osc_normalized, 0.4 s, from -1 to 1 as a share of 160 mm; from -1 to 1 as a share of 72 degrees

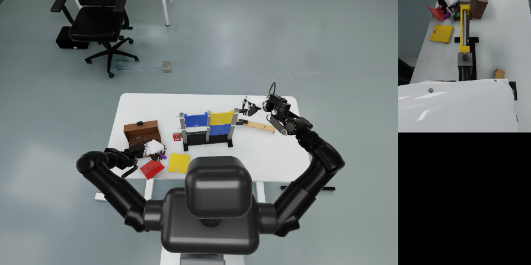R 504 -166 299, -9 66 -75, 99 12 -1, 17, tips -54 118 196, -56 174 188, -64 128 153, -84 130 144, -104 131 134. L 356 258 45, -26 -43 -86, 89 -45 -5, 17, tips 38 130 191, 45 178 196, 56 130 159, 76 134 150, 96 137 141. Camera -93 30 1190, 47 2 -88, 3 -100 -1

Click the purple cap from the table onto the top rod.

[0.000, 0.000, 0.000, 0.000, 0.000, 0.000, 1.00, 0.000, 0.000, 0.000, 0.000, 0.000, 0.000, 0.000, 0.000, 0.000, 0.000, 0.000, 0.000, 0.000, 0.000, 0.000, 0.189, 0.045, 0.109, 0.027, -0.009, 0.078, 1.00, 0.000, 0.000, 0.000, 0.000, 0.000, 0.000, 0.000, 0.000, 0.000, 0.000, 0.000, 0.000, 0.000, 0.000, 0.000]
